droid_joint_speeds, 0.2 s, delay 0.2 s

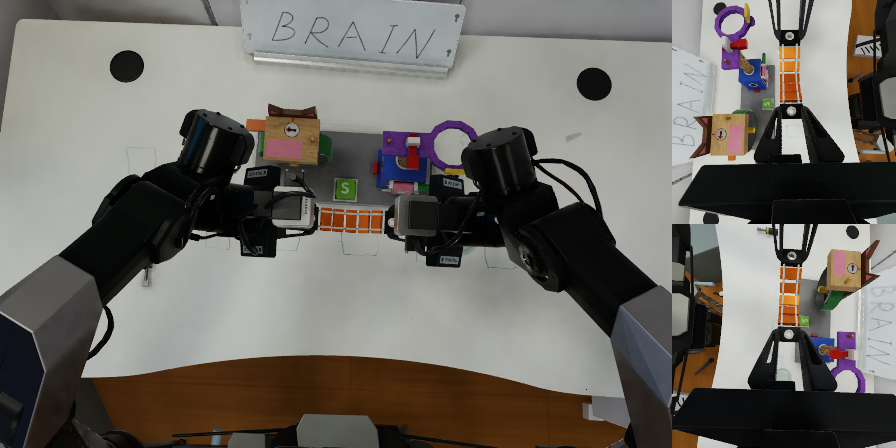R joints 27 108 -78 25 34 -56, 327 -62 207, 9 70 -70, 99 -2 11, 30. L joints -27 111 -81 28 -34 58, 329 58 207, 6 -70 -71, -99 2 -10, 30. Camera 195 14 951, 17 1 -99, 3 -100 0

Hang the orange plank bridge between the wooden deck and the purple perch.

[-0.14, 0.46, -0.78, 0.34, 0.08, -0.15, 1.00, 0.15, 0.44, -0.78, 0.36, -0.07, 0.16, 1.00]
